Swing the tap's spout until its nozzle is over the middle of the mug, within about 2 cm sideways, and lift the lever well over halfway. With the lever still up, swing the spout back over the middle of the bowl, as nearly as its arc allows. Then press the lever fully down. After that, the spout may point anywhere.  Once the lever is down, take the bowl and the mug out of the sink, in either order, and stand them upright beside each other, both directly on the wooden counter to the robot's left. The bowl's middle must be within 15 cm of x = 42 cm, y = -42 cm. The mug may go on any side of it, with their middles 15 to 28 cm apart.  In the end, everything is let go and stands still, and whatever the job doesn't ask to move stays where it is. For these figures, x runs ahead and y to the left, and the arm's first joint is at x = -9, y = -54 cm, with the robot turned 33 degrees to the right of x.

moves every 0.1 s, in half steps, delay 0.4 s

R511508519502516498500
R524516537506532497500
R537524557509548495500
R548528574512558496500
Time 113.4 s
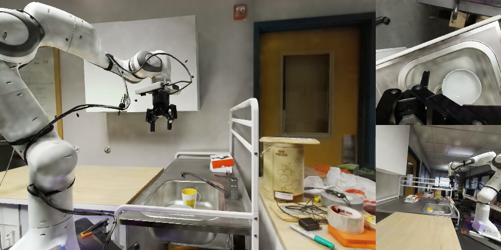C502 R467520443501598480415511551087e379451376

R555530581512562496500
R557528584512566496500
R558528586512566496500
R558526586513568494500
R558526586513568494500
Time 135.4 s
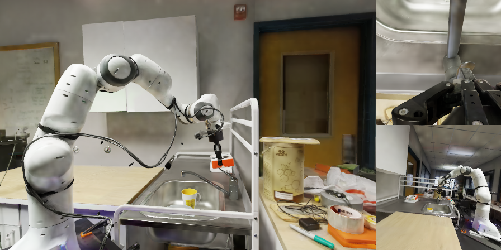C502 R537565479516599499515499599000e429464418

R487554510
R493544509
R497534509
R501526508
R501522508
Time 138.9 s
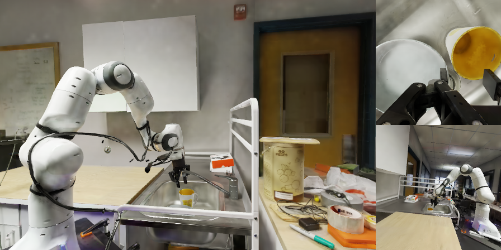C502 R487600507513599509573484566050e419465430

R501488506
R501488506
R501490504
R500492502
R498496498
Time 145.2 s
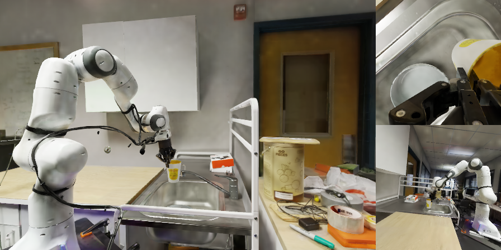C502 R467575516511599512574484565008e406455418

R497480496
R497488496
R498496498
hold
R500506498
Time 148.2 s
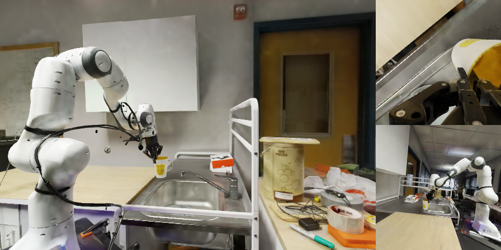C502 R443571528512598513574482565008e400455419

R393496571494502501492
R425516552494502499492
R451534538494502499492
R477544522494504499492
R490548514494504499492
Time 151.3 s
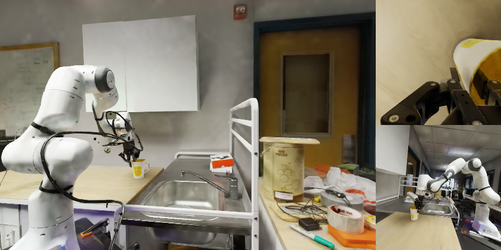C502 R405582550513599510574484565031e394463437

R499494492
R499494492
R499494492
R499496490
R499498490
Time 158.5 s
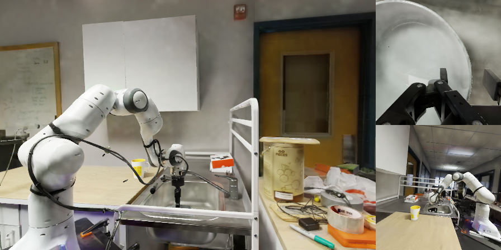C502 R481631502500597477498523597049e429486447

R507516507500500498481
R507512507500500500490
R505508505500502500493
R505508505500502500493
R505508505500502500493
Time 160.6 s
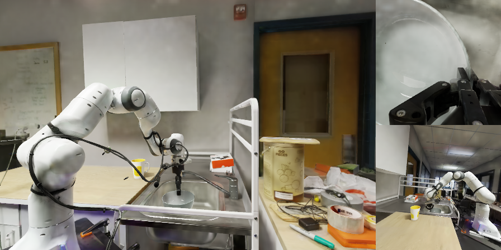C502 R481614518503598479497521598007e425483447

R424408518497506505493
R436424504497506507493
R456444492497506507493
R470460486497506507493
R478468485497504507493
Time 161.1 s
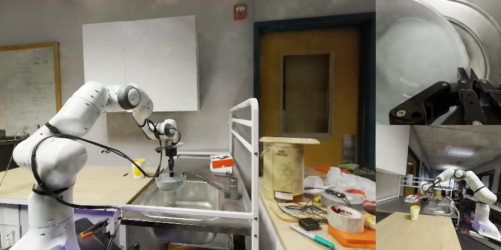C502 R469594534503598478496522598007e419481449

R478472485497504507493
R478472485497504507493
R478472485497504507493
R482472489
R487478492
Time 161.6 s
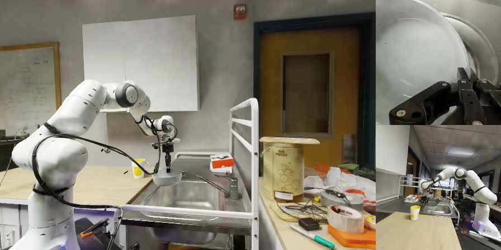C502 R465589536503598478497522598007e416479448

R491486495
R493498497
R495506497
R498508498
R500506500
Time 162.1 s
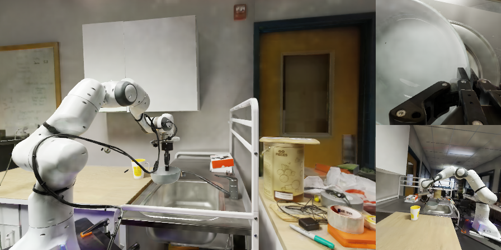C502 R463585535500597477498523597007e416477447

R503502504
R503500506
R503500506
R505500505
R503500506
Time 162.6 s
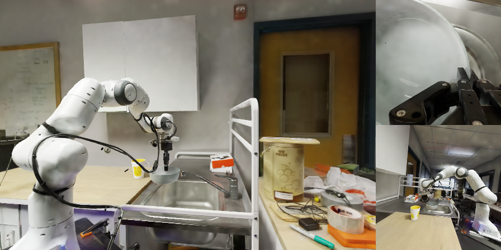C502 R462586533500597476498524597007e416477447

R503500506
R503500506
R503500504
R503500504
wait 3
R482500489500496498493
R460500478500490498493
R422500455500480498493
R391498434498472498493
R360494420498464498493
R345490412498458498493
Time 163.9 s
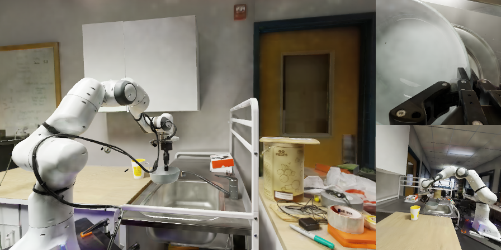C502 R461586534500597477498523597006e415476446

R336486418500456498493
R335484426500454498493
R336484444502454498493
R338484458502454498493
R342486471501454496493
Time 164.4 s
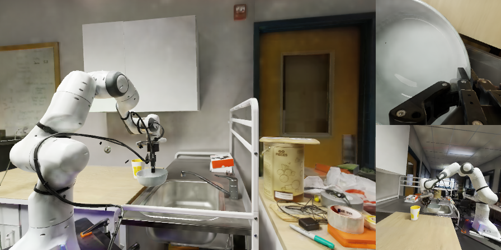C502 R439587528503597477483523596006e407468440

R347486481501456496493
R367490488501460496493
R383492491501466496493
R422512492501476496493
R450532491501486496493
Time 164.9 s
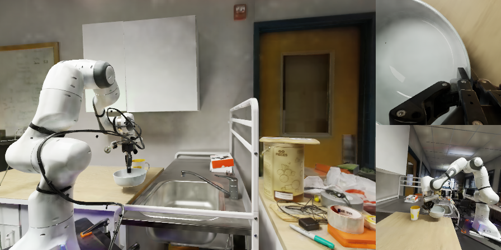C502 R404584521508597479458523588006e396460431

R481544493502492498493
R495550495
R502548500
R504542501
R507534503
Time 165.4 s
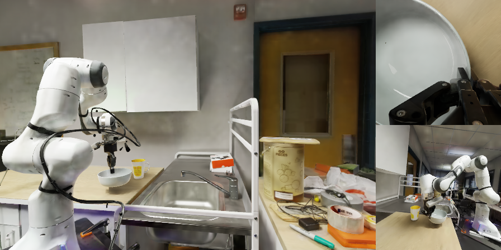C502 R383585520512598481444522580007e391459430

R507528503
R509522503
R509518503
R508514501
R508510501
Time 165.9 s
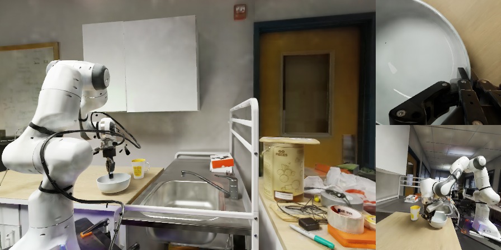C502 R381592519512598481443522579006e391460433

R508510501
R508510501
R508510501
R506510501
R506508501
R504508499
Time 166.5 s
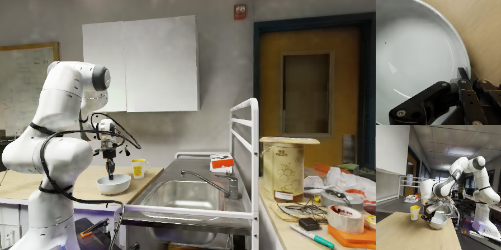C502 R381594519512598482443522579006e391461434

R504508499
R504508499500500498540
R504508499500500498540
R502508500498500500540
R496504501498500500533
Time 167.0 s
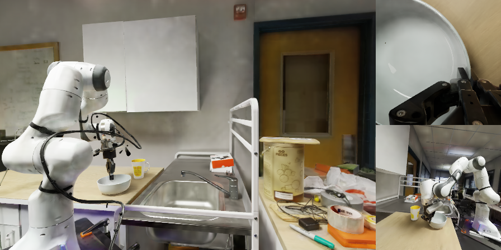C502 R382594520513598482443522579006e391461434

R492498501500500502524
R492494503500500502516
R494494503500500500507
R496494501
R496494501
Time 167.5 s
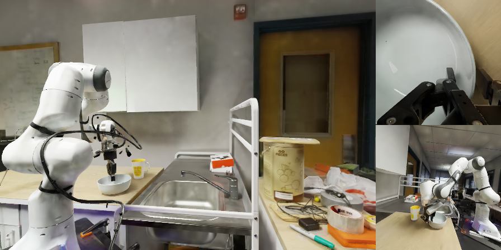C502 R383595519514597481443523579039e391462435

R498494500
R500496500
R500496498
R499498496
R501498496
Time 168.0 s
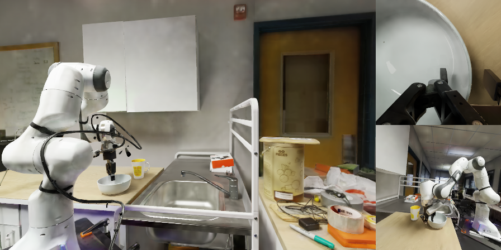C502 R382595520514597482442523579050e391462435

R498480498
R496462503
R491430507
R485404510
R485380508500498502537
R485364506501498504537
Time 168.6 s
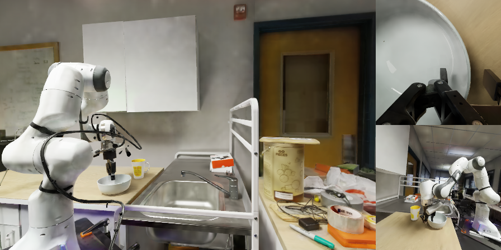C502 R383594520514597482443523579050e391461434

R488372502499496504535
R492386499499496504526
R496418499499494504517
R496444499499494504508
R497472496497494505500
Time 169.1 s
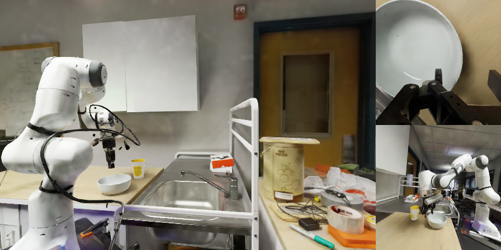C502 R381576523515597482445523580066e390458429

R497490496497494505500
R497500496496494503500
R498502498496494503500
R498502498498494502500
R498502500499494504500
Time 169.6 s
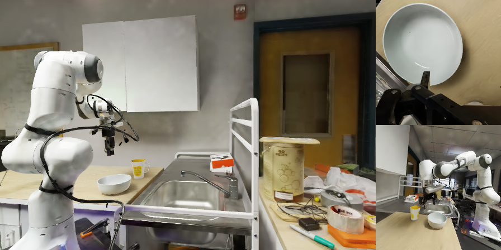C502 R380561523514597482445523580087e389455423

hold
hold
hold
hold
hold
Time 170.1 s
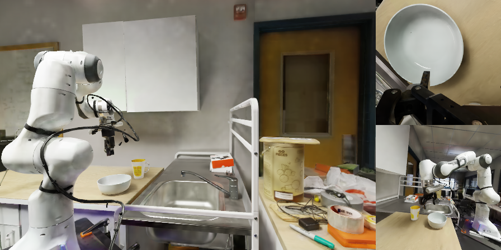C502 R380561523514597482443523579087e389455423

hold
hold
hold
hold
hold
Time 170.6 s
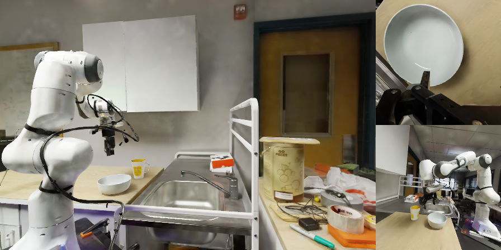C502 R380561523513597482442523578087e389455423

hold
hold
hold
hold
hold
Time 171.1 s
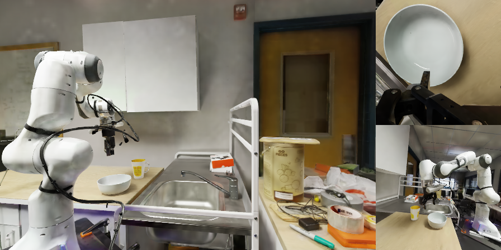C502 R380561523513597482442523578087e389455423

hold
hold
hold
hold
hold
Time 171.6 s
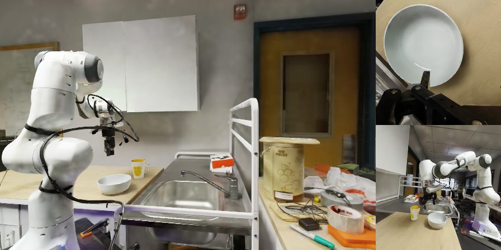C502 R380561523513597481442523578087e389455423

done
